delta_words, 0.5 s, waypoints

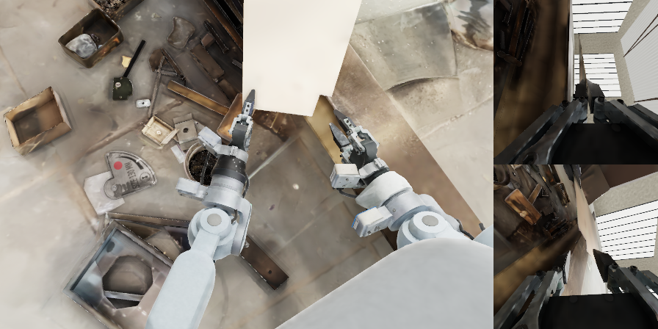R 176 941 375, -43 26 86, 8 -94 32, 39. L 11 943 434, 26 1 97, 1 -100 1, 3. Camera 1201, 0 96 29, 100 0 0

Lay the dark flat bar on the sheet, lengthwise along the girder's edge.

R right 18 up 40 near 24 tipnear 19 ccw 4 tipleft 7 open 34 L right 1 down 4 near 10 cw 5 close 3
